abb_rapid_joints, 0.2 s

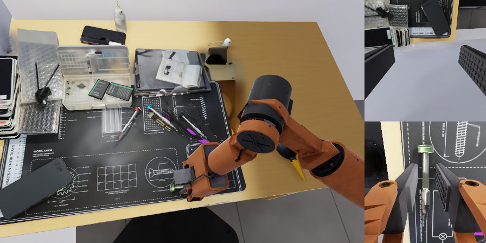R joints 131 -93 -145 -79 37 97 -33, 288 -6 19, 0 15 -99, 100 0 0, 21. L joints -133 -102 -113 116 -134 147 142, 382 391 339, -3 -1 -100, -100 2 3, 73. Camera 200 88 608, 40 -17 -90, -13 -98 13
T_ROB_R: MoveAbsJ [130.9,-92.8,-144.6,-78.8,37.0,97.4,-32.5], vmax, fine, tool0;
T_ROB_R: g_MoveTo 21.0;
T_ROB_L: MoveAbsJ [-132.5,-101.5,-112.8,115.8,-133.5,147.1,141.9], vmax, fine, tool0;
T_ROB_L: g_MoveTo 72.6;

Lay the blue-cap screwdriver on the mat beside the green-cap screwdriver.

T_ROB_R: MoveAbsJ [130.9,-92.7,-144.6,-79.3,37.0,97.7,-32.4], vmax, fine, tool0;
T_ROB_R: g_MoveTo 22.8;
